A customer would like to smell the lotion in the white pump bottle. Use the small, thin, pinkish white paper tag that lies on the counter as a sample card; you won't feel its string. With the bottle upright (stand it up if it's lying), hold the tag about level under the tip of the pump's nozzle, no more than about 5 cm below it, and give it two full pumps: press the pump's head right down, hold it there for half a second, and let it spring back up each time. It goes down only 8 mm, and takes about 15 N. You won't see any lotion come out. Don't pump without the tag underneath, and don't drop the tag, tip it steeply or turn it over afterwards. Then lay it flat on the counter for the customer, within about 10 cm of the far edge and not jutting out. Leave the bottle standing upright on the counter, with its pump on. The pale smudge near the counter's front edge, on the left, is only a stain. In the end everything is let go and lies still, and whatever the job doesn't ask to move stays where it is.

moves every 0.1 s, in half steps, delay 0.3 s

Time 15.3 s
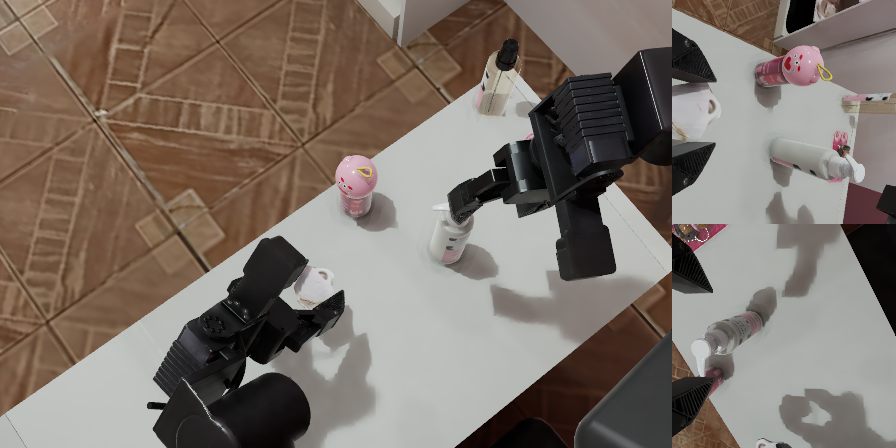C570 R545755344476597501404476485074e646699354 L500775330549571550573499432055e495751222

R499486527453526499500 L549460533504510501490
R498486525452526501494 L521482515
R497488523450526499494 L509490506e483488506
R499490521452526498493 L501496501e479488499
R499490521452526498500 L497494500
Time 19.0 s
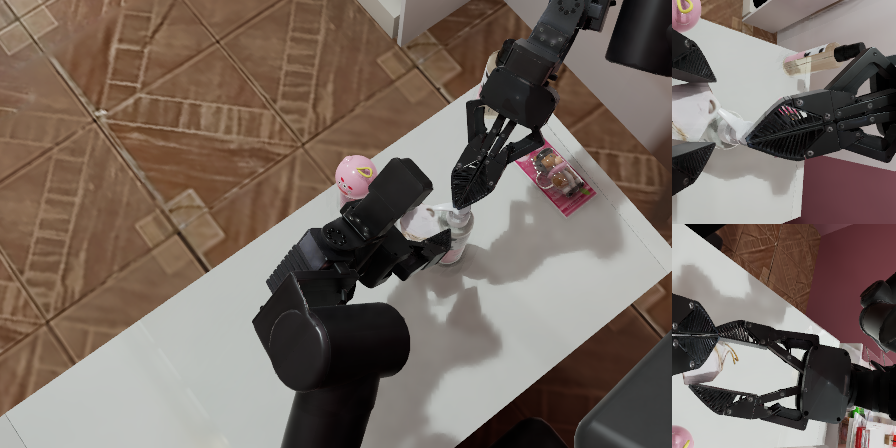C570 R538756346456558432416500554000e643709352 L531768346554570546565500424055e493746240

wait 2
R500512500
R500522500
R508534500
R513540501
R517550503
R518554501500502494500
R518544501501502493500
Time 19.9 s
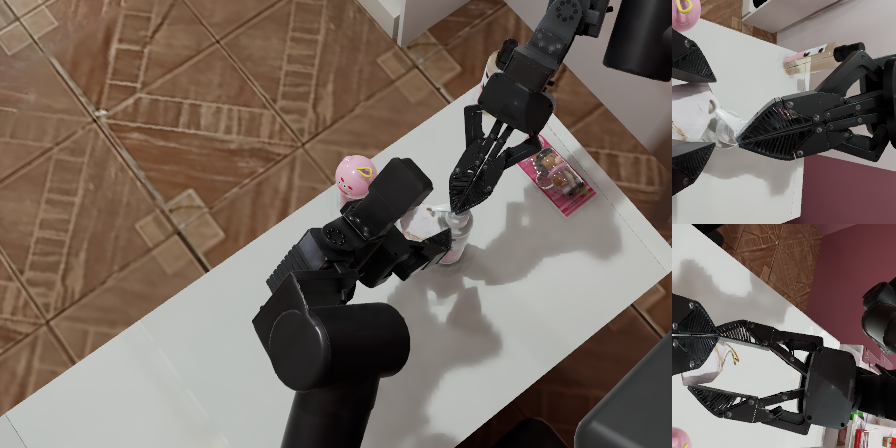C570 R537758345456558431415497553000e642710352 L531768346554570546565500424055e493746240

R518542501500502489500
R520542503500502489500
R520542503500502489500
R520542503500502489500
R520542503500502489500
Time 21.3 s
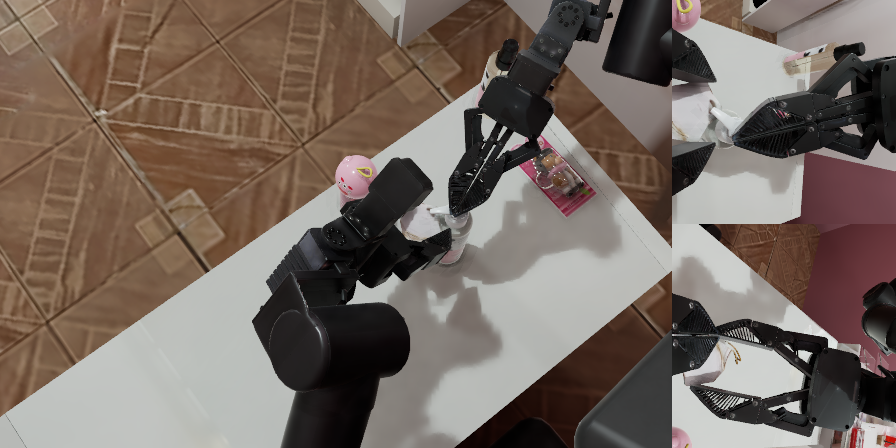C570 R537760345454556431415495553000e642711351 L531768346554570546565500424055e493746240

R521542501501502487500
R521542504500502489500
R521542504501502490500
R517526503501502490500
R514508503501502487500
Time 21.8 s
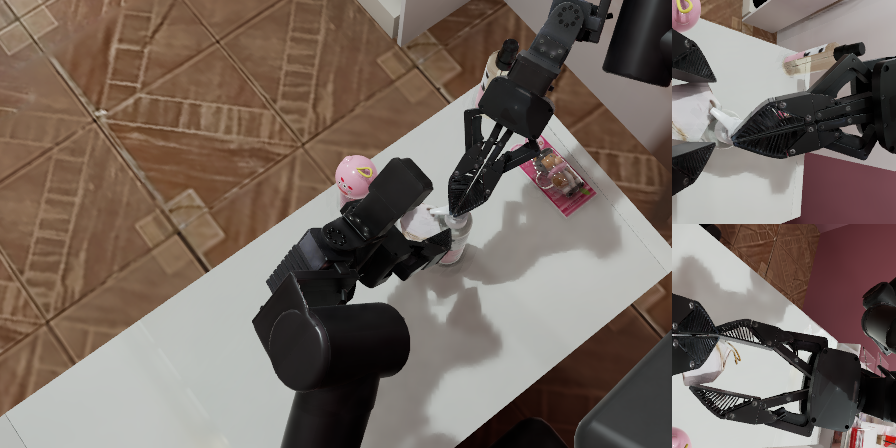C570 R537760345454556431415495553000e642711351 L531768346554570546565500424055e493746240

R509494503501502490500
R503478503
R503484503
R500490503
R500492503
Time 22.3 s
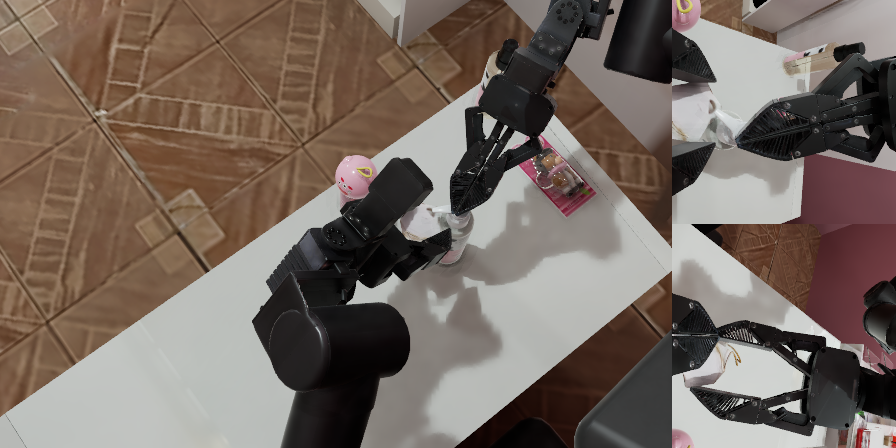C570 R537758345456558432416499554000e642710352 L531768346554570546565500424055e493746240

R501494501
R501506501
R500518503
R506528503
R510534501
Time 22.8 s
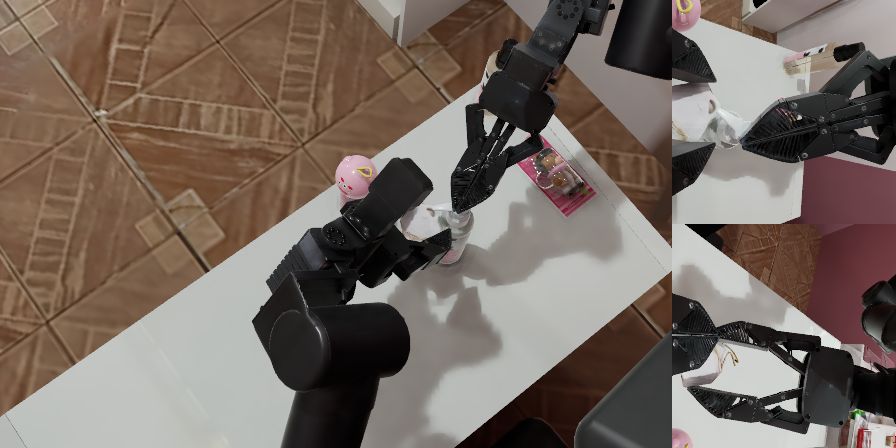C570 R537757345456559432416499553000e643709352 L531768346554570546565500424055e493746240

R514542503
R516548501500500494500
R516538501500500494500
R516534501500502492500
R516534501501502490500
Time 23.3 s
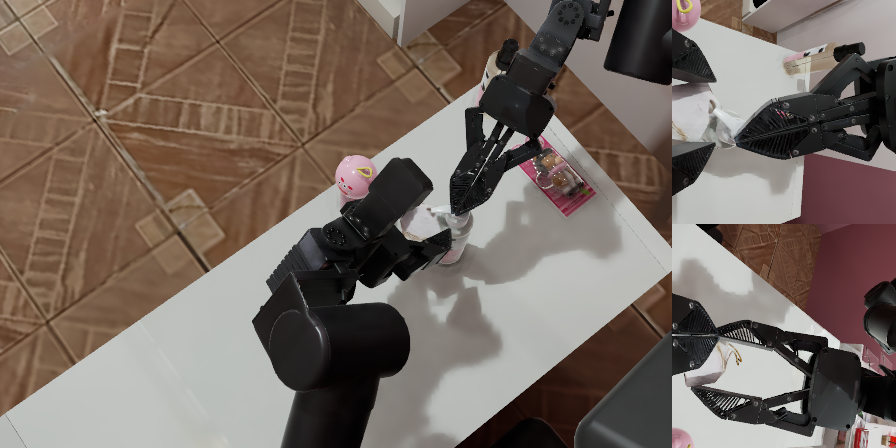C570 R537759345455557431415497553000e642711352 L531768346554570546565500424055e493746240

R516534501501502490500
R517534503500502492500
R516534504500502492500
R516534504500502492500
R517534503501502490500
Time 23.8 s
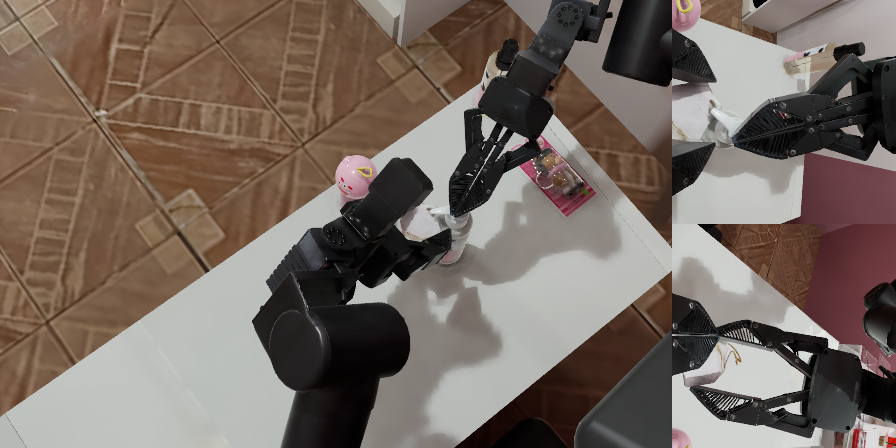C570 R537760345455557431415496553000e642711351 L531768346554570546565500424055e493746240

R517534503501502490500
R517534503501502490500
R517534503501502490500
R517534503501502490500
R517534503501502490500
R517534503500502492500
R517534503500502492500
R516534504501502490500
R516534504501502490500
R514518503501502490500
R511502503500502492500
R507480504501500493514
R503458506501500496505
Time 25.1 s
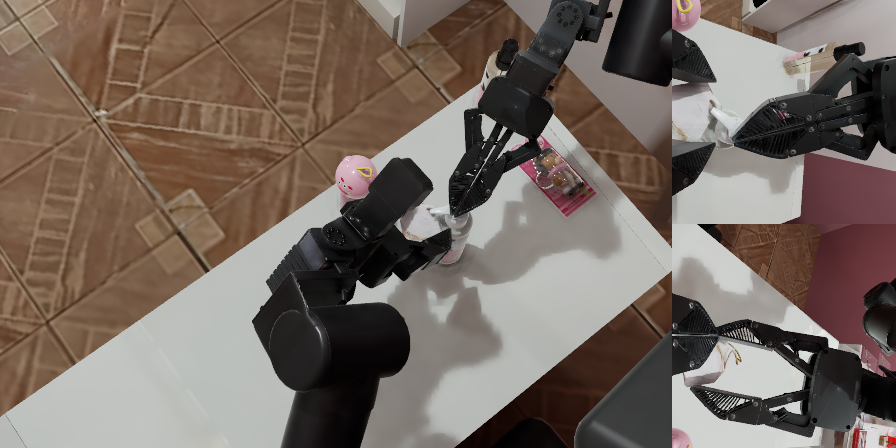C570 R537760345455557431415497553000e642711352 L531768346554570546565500424055e493746240

R514434525501500499519
R525410546501500501516
R535416567501502501540 L486494495e480490495
R541426576501504501540 L473490490e472486489
R531450560501504501540 L435488484500496503490
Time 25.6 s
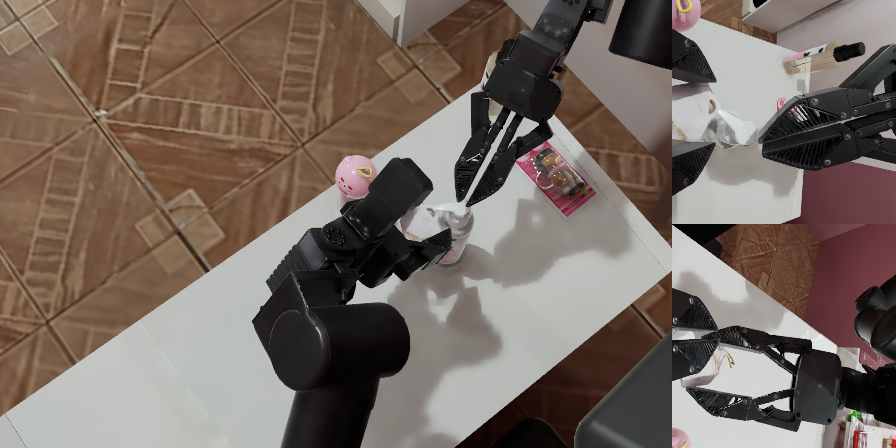C570 R540750347458558431415501552011e643707353 L531768346554570546565500424055e492746239

R519464544503502503529 L413486477500494500490
R510482521501500501517 L401526487500486500490
R502492510501502501508 L402566500500480500490
R500498503 L408592500496476499490
L409592501496476499490
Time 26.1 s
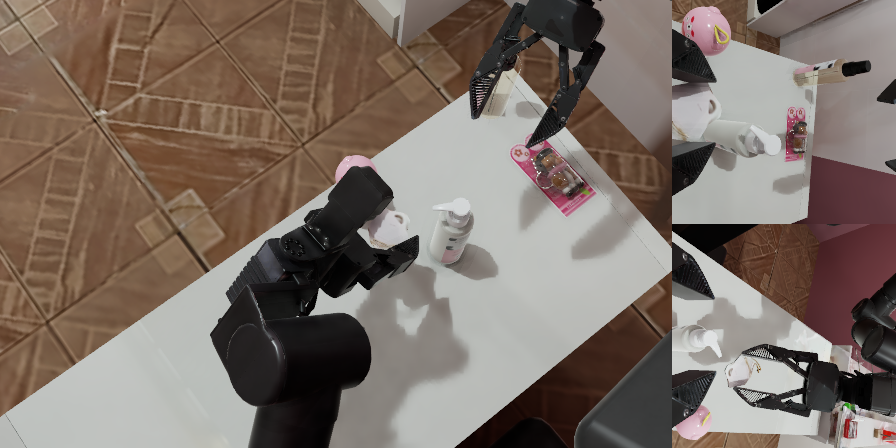C570 R547737360457559431415500553066e645702354 L518766343553570548567501425055e487744235

L417594503497478497490
L419598503497478497490
L452592498497486497490
L482586496499494499490
L500562497
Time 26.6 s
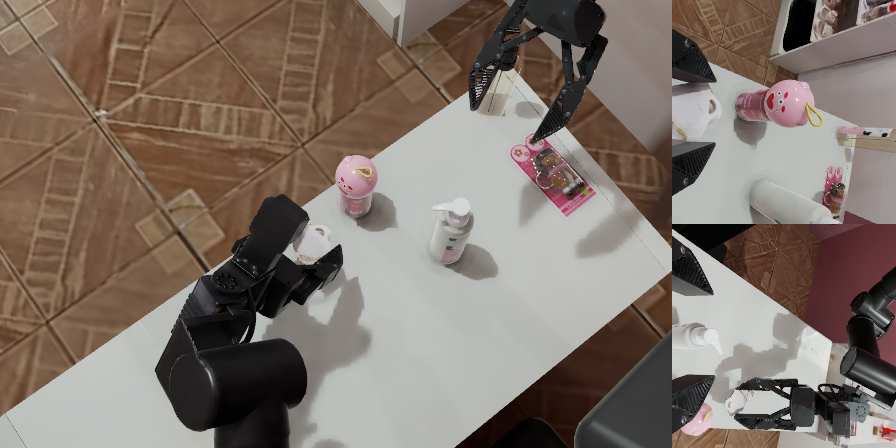C570 R547736361457559432415499553071e645701354 L494786345542570557580502440055e488747228

Re500486503 L504542496
Re500486503 L504518499
R503502503 L503508497
L503502500
hold
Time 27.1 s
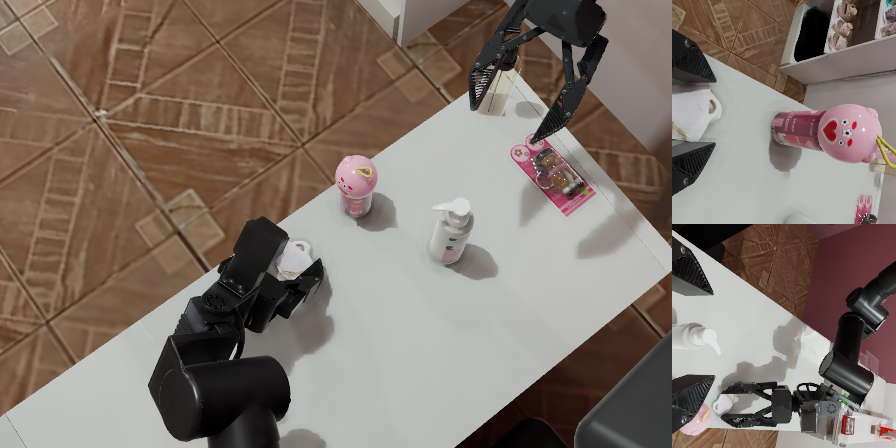C570 R547736360456559432416499554071e645700354 L489801345539571559582501443055e491749227

hold
L501502499499500499514
L501502499499500499508
L500488500500500500516
L500476500500500500511
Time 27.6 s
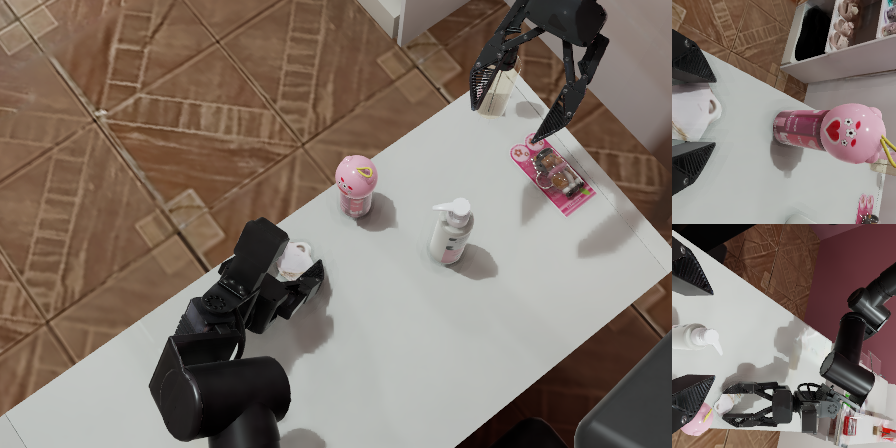C570 R547736361457559432416499553071e645700354 L490802345540571559582501443055e491749227

L490452490501500501511
L477434478501500501507
L470420468
L468418461
L474436469
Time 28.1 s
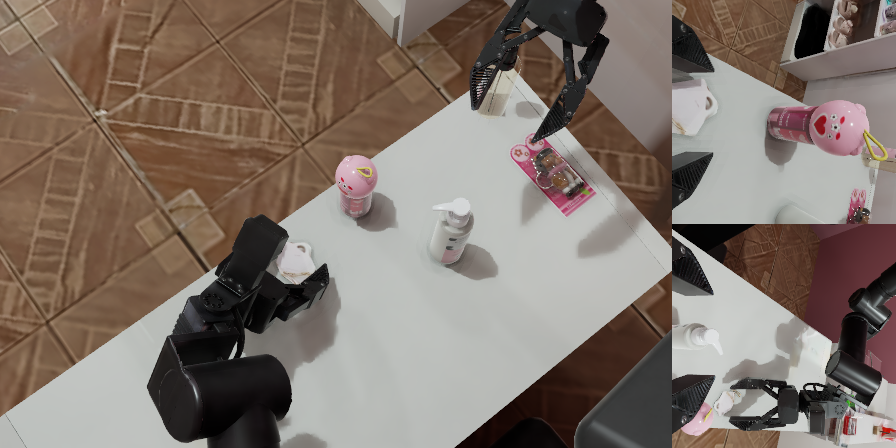C570 R547736361456559432416499554071e645699354 L490796343540571558582500443073e490748226

L480458480
L491480489
L494492497
hold
hold
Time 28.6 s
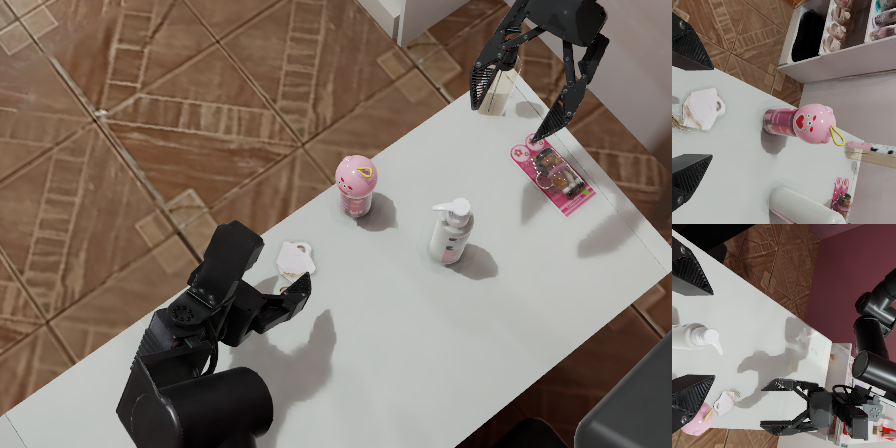C570 R547736361456559432416499554071e645699354 L484781337540571558582500443075e485745221

hold
hold
hold
hold
hold
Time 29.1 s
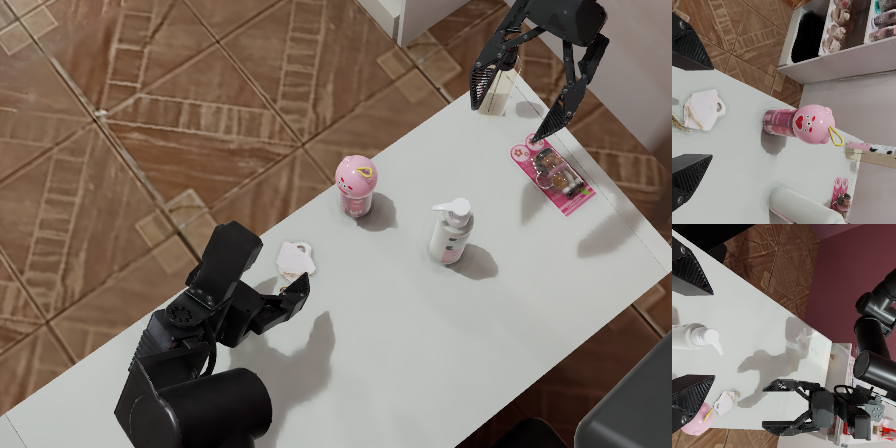C570 R547736361456559432416499554071e645699354 L484780336540571559582500443075e485745220

hold
hold
hold
hold
hold
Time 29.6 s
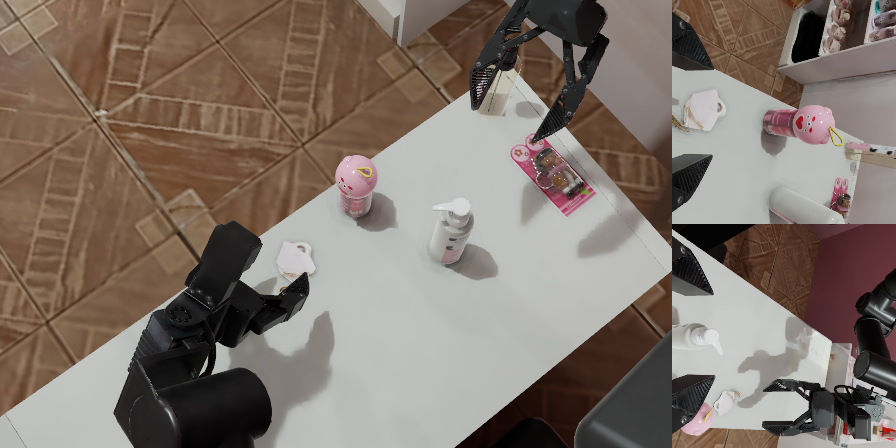C570 R547736361456559432416499554071e645699354 L484780336540571559582500443075e485745220

hold
hold
hold
hold
hold
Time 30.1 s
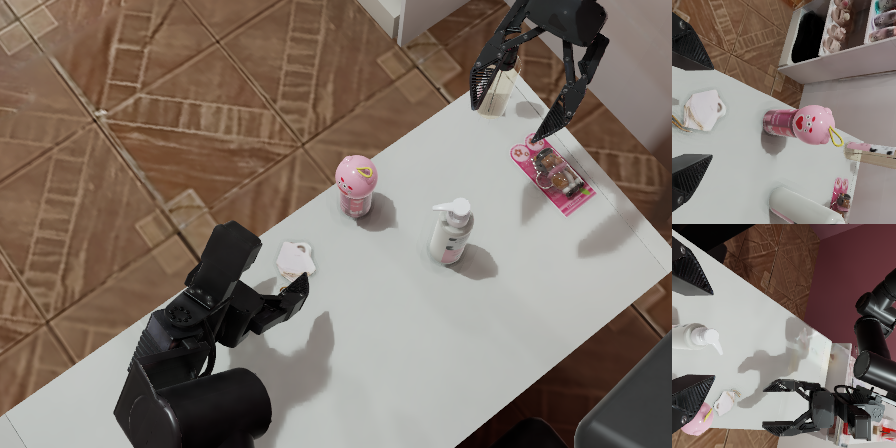C570 R547736361456559432416499554071e645699354 L484780336540571559582500443075e485745220

done
